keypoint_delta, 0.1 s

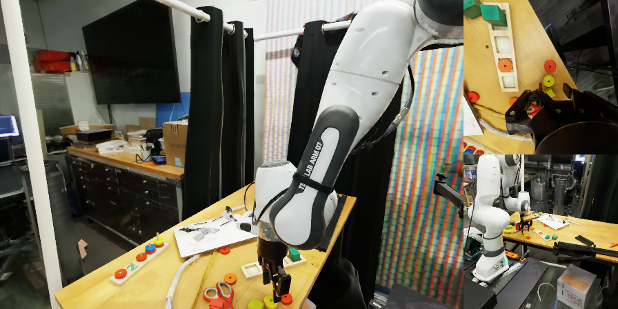R 91 489 490, 0 100 0, 30 0 -95, 53. Camera 539, -1 24 97, 100 3 0

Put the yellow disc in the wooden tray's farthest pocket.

R498522504500500504504500496
